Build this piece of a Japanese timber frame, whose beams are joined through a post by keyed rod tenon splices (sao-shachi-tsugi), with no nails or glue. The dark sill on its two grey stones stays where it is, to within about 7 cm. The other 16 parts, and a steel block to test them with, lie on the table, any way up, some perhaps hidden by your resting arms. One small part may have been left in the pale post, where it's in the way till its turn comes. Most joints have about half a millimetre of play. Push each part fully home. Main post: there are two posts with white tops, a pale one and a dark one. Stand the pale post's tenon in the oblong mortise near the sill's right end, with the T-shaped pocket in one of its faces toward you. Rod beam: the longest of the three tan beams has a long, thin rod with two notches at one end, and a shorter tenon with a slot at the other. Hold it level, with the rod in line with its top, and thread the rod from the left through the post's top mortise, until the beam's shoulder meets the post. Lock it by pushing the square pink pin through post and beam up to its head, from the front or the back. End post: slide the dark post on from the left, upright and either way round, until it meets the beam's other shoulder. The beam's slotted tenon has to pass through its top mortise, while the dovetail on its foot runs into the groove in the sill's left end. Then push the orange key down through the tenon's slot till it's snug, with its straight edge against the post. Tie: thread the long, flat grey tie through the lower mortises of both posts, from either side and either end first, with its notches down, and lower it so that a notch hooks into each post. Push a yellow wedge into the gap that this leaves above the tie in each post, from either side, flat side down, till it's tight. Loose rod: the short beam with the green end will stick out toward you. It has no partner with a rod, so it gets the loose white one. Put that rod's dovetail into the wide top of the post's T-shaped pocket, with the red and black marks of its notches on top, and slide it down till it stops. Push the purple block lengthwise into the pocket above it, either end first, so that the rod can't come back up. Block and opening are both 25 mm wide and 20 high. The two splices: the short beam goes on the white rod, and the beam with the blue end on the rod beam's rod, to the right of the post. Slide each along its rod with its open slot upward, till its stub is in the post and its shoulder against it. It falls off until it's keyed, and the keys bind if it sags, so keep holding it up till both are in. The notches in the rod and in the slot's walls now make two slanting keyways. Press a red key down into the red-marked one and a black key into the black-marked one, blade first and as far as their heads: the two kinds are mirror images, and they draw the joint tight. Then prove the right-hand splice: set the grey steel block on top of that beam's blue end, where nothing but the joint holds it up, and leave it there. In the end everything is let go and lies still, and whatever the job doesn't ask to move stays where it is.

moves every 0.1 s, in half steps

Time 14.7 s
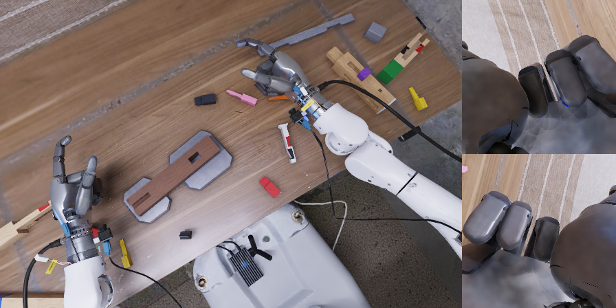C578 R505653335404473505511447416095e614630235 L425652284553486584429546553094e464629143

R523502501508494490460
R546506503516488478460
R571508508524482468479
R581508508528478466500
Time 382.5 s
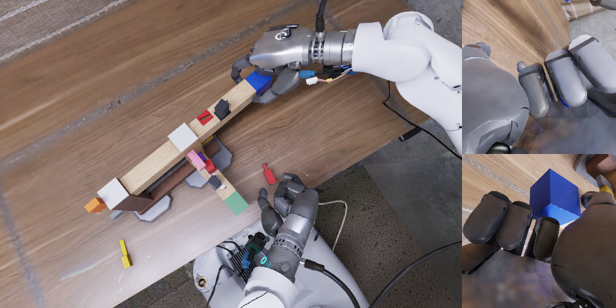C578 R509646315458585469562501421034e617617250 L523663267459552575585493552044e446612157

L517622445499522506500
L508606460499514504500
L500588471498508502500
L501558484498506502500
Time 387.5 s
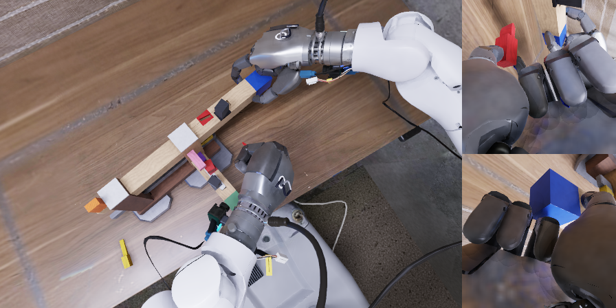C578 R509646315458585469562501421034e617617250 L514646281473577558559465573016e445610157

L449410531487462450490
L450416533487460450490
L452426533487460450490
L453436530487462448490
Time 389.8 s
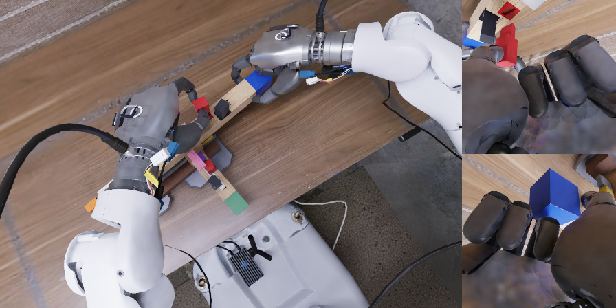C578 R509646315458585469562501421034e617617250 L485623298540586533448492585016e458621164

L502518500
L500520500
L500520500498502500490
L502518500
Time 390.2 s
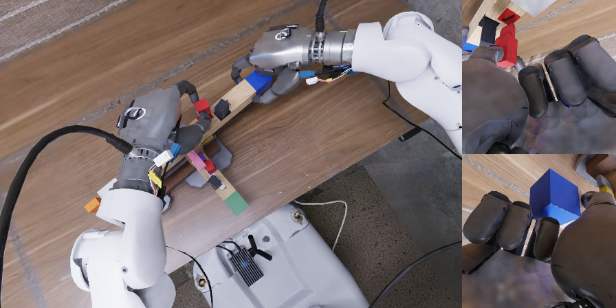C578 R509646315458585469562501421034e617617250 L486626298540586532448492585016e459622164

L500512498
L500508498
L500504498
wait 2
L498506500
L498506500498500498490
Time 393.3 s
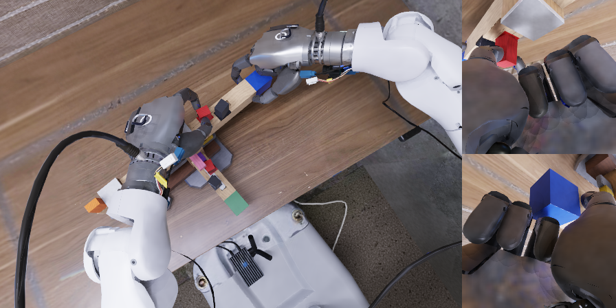C578 R509646315458585469562501422034e617617250 L485634298540586531448494585016e460623162

L499518496
L499520496
L500500500500500500490
hold
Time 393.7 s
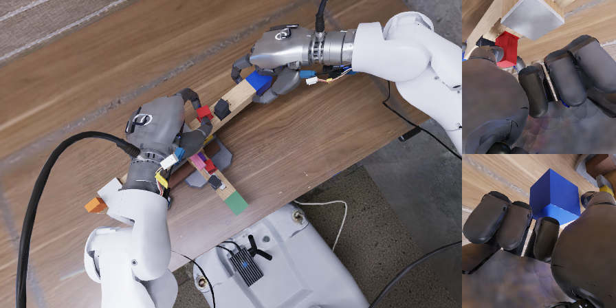C578 R509646315458585469562501421034e617617250 L485634299540586531448493585016e460623162

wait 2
R500498498500500502527 L500502500500500500527
R500498498500500502527 L500502500500500500527
R500498500500500502522 L500502500500500500520
R506504509
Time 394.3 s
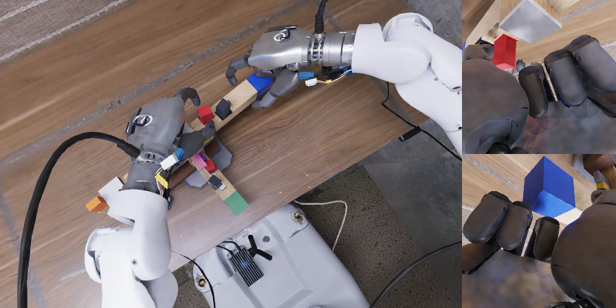C578 R508645314457585468563502422055e617618250 L485634298540586531448493585037e460623161

R506504507
R505502505
R503502505
hold
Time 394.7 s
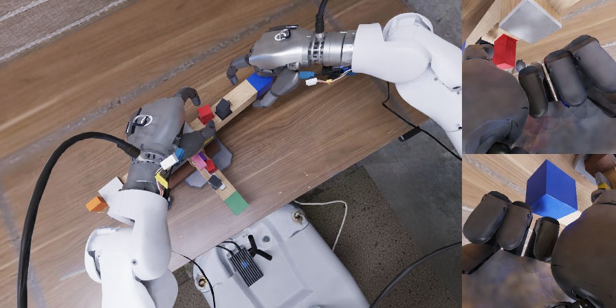C578 R509646315457585468562502422055e617618250 L485634298540586531448493585037e460623161

hold
R502476502 L490476492
R505454503 L478454484
R505442505 L477430476503500495500
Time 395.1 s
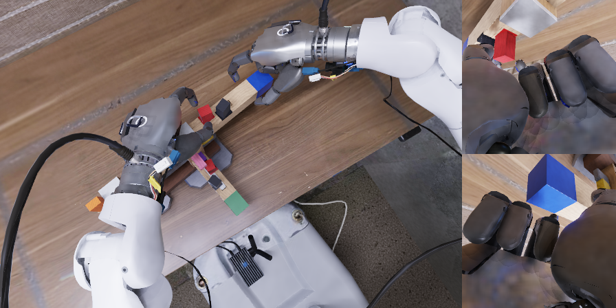C578 R509641315458585468562501422055e618617251 L484629296541586530449494586037e459623160

R506444507 L482422471505498493500
R503460505 L512420461508500482500
R503470504 L537424451513500473500
R502486500 L544438454513500473500
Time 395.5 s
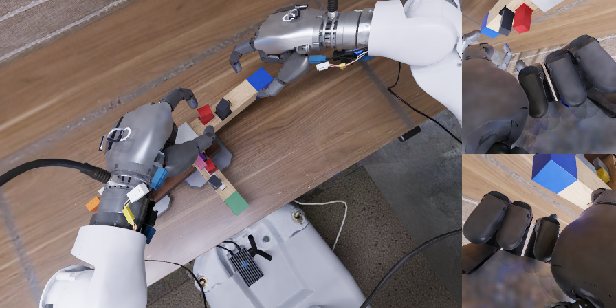C578 R510634316457585468562502422055e618615252 L486615290550579535448495585037e459623157

R500492500 L540448459511500475500
L529462471508500480500
L518472480505500487500
L506488489503500493500
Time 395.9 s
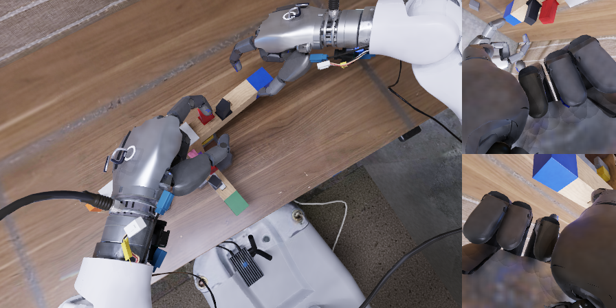C578 R510633316457585469562502421055e618615252 L493607284560570539448497585037e463628153

L503494495
hold
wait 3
L493504497500498498500e501502494
L477512488501494496500e503506475
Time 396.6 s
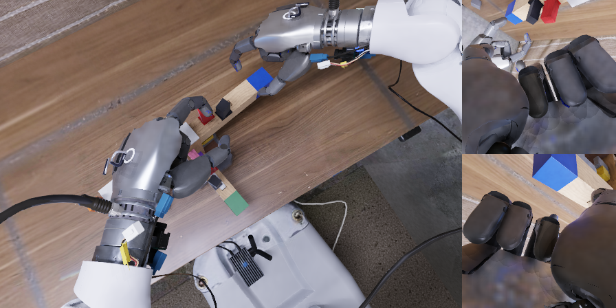C578 R510633316457585469562502422055e618615252 L492607283561568540448497585037e464628151

L454526477502490491500e507510447
L431540461501484487500e512512420
L411552447503478485500e517510396
L400556431503476485500e522504379
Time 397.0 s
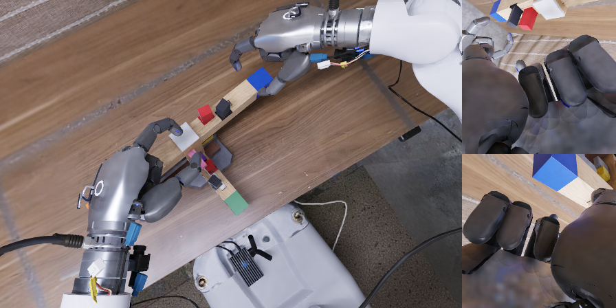C578 R510633316457585469562502422055e618615252 L479612275562561549439499579037e467630136

L390558415503472487500e523492366
L386550403504470489500e524478360
L392540394504470491500e524464362
L397528391505472493500e522450369
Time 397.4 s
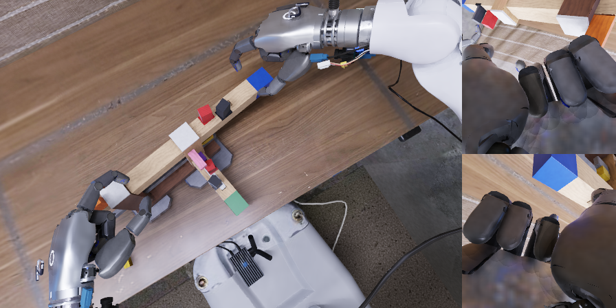C578 R510633316457585469562502422055e618615252 L459618258556552564424501565037e471625111

L408516395504474497500e518440380
L420506402502476500500e515434395
L440496417502480500500e512434412
L453490432502486502500e508440431
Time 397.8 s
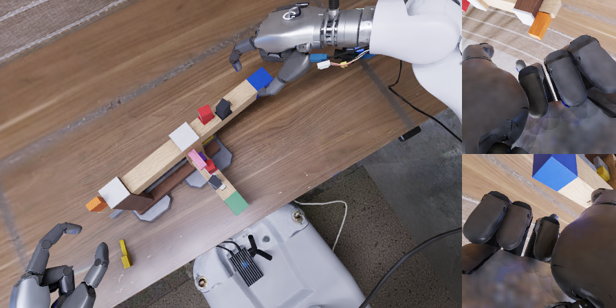C578 R510633316457585469562502422055e618615252 L444617241546548574415500553037e474614092

L469490451502490502500e504452450
L481496469500494502500e502470471
L495502487e501486487
hold
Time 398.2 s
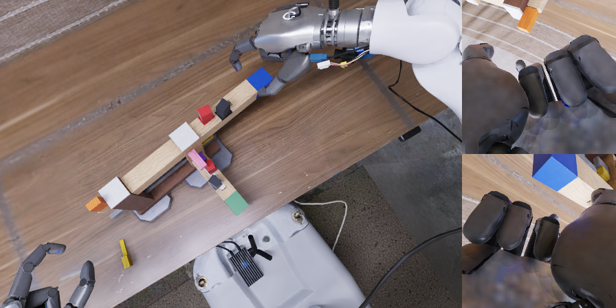C578 R510633316457585469562502422055e618615252 L441616235543548576413499550037e474609086

hold
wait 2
L487538497493490497500
L472580494486480493500
L473612489481474490500
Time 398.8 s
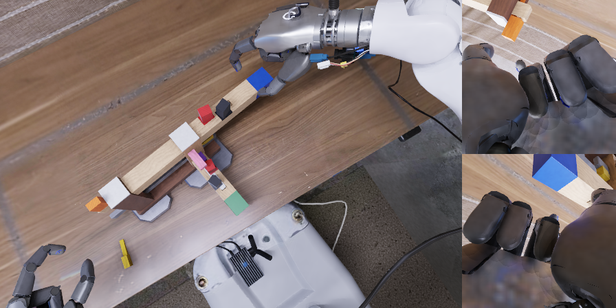C578 R510633316457585469562502422055e618615252 L437626234537551577409503541037e475610087

L477618486480474490500
L486620481478474492500
L489620476478474492500
L499620467476474493500
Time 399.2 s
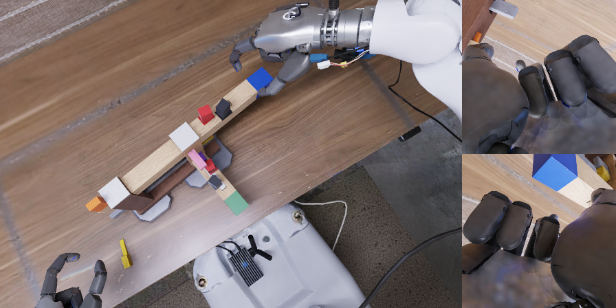C578 R510633316457585469562502422055e618615252 L432649229524562575403512521037e478613088

L502618463474474495500
L512612459475476499500
L518606457475478499500
L521590465479482498500
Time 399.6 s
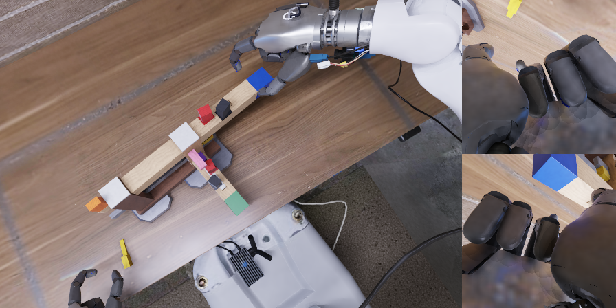C578 R510633316457585469562502422055e618615252 L432670220512574566401514501037e482618090

L519570476485488499500
L514546487490494500500
L510536488492494500500
L505516495
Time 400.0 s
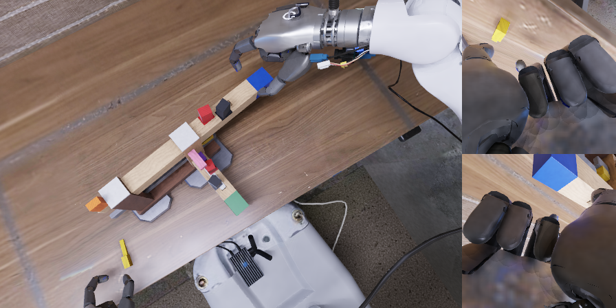C578 R510633316457585469562502422055e618615252 L435679217508579561401514495037e484620092

L504506501
hold
hold
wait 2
L504508509492494510500
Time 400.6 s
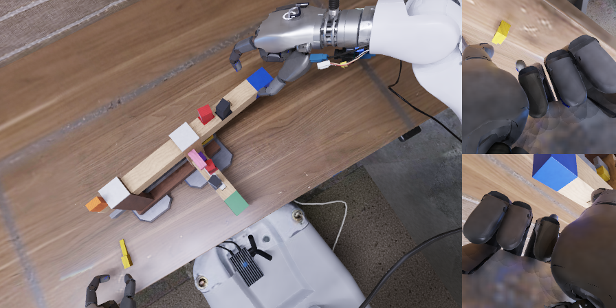C578 R510633316457585469562502422055e618615252 L434680217506580560401512493037e485622094

L508516517483486518500
L518526535483488516500
L520534547487490515500
L511540545493494508492
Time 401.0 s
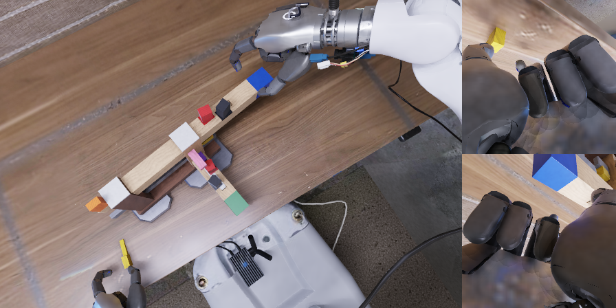C578 R510633316457585469562502422055e618615252 L435685221491586550401499484037e486630107

L508544539498500500492
L498528521
L498514511
L501506506500500500469
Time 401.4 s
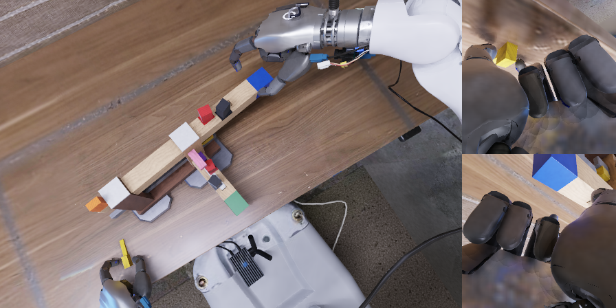C578 R510633316457585469562502422055e618615252 L436690225490586550401498484022e486633112

L501502504500500500469
L500500502500500500490
L500500500500500500490
L500500500500500500490
L500478500
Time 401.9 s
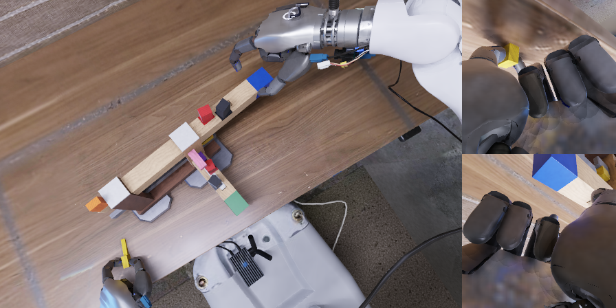C578 R510633316457585469562502422055e618615252 L436690225490586549401499483012e486633112

L500456500
L501440504
L501438504e492498502
L501460504e498500500
